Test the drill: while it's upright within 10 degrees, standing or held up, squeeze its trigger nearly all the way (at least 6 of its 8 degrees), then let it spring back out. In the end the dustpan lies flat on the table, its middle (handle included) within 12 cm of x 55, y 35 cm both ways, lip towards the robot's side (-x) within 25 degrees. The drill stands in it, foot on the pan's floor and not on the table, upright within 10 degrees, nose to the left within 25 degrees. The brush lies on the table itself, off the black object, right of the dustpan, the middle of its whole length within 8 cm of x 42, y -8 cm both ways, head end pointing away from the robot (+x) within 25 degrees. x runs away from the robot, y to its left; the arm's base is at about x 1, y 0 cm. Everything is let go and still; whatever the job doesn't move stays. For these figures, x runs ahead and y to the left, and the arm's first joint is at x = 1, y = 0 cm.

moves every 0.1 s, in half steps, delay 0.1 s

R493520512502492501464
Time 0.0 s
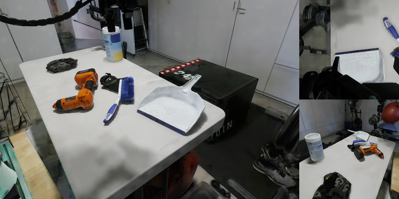C532 R479529379508597478437522575087e372465331

R486538523504486505464
R472576546507470510467
R459604566512458513478
R451628579515450514488
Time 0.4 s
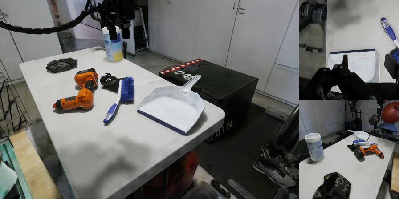C532 R477537384507598481429518568053e372465332

R445640583515444516500
R444644586517442516500
R446644585517442516500
R449644582519444513500
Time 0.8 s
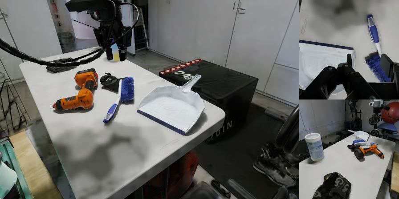C532 R469558397504599490412508547052e374465333

R451644579518444511500
R462636561515456508500
R471626544512466507500
R487600525507480504500
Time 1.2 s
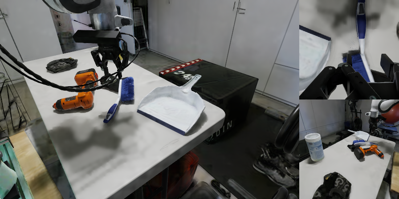C532 R463579407501600497403502526052e378466337

R495578512505490503500
R500544506504494501500
R500520506504496501500
R500504506
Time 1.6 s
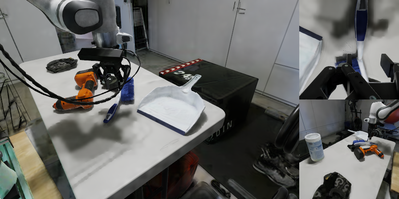C532 R462589408501600498402501522052e382466341

R500498506
R497496505
R497498505
R497498503
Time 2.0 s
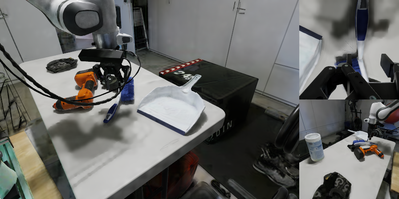C532 R462589409501600499402501521052e382466341

R499498502
hold
hold
hold
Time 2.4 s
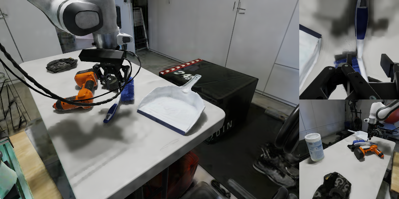C532 R462589409500600500402500521052e382466341

R501516502
R503534503500502500500
R503556503
R506572505501504502500
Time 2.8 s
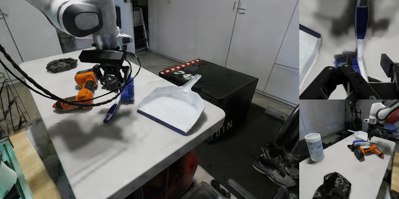C532 R462591409501600500402501521052e383467342

R506578505
R506578505
R505566503
R505556503
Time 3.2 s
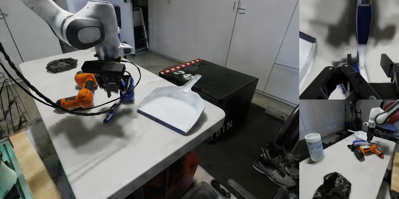C532 R462601409500600501403500522052e387468346

R505536503
R503522503
R503512503
R503508503
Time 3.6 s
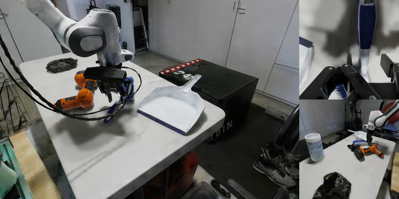C532 R463605409500600501403500523052e389469349

R503506503
R503508503
R503506503
R503506503
R503504503
R504502505
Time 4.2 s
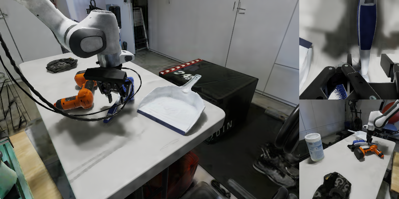C532 R463606409500600500403500523052e390469349

R504500505
R503498503
hold
hold
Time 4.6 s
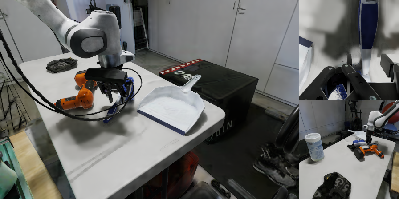C532 R463606410500600501403500523052e390469350

hold
hold
hold
R498500501498500501460
R498500499498500501460
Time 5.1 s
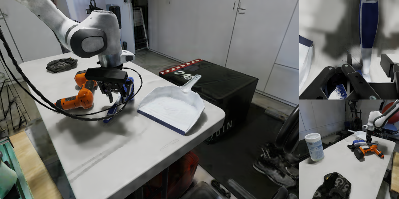C532 R463606410500600501403500523049e390469350

R498500499498500501460
R498500499498500501461
R498500499498500501472
R499500498498500501482
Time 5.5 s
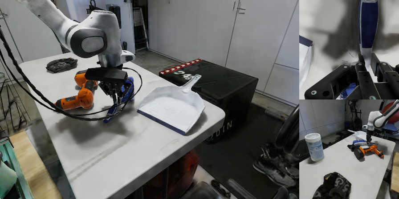C532 R463606410500600501403500522014e390469350

R499500498498500501485
R499500498498500501485
R499500498500500500485
hold
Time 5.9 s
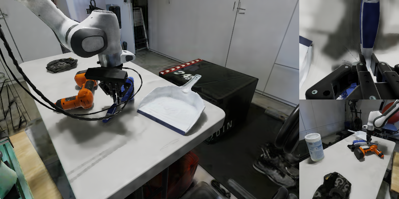C532 R463606410500600500403500522014e390469350

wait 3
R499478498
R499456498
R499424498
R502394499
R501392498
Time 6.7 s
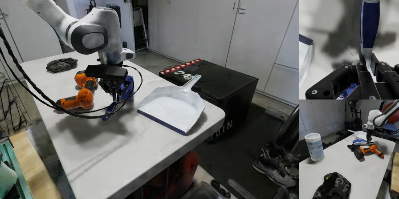C532 R463601410498600499402498522014e388468348

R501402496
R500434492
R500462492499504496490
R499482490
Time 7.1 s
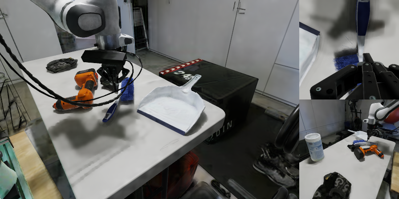C532 R463589411499600501402499521000e384467343

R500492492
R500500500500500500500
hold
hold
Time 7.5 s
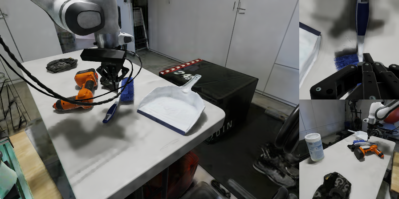C532 R463589411499600500402499521000e383467342

hold
R500500500500500500540
R500500500500500500540
R500500500500500500540
R500500500500500500539
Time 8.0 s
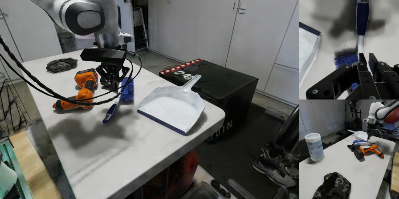C532 R463589411499600500402499521022e383467342

R500500500500500500529
R502500499500500500519
R502500499500500500510
hold
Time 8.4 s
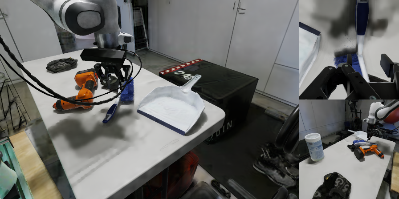C532 R463589411499600500402499521051e384467343

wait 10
R499520498
R498538494500502500500
R500560492499504498500
R500576494
R498580494
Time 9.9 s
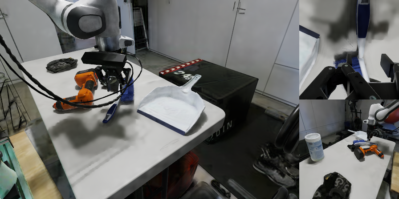C532 R463594410499600499402499522052e386467345

R498578499
R498566501
R499554502
R499534502
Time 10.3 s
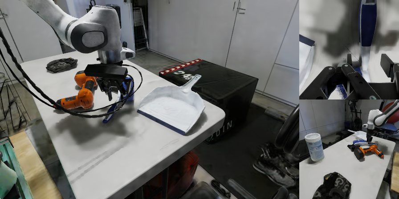C532 R463605409499600498402499522052e390469349

R499518502503504497500
R497508503506504498500
R497502503506504498500
R497500503506504498500
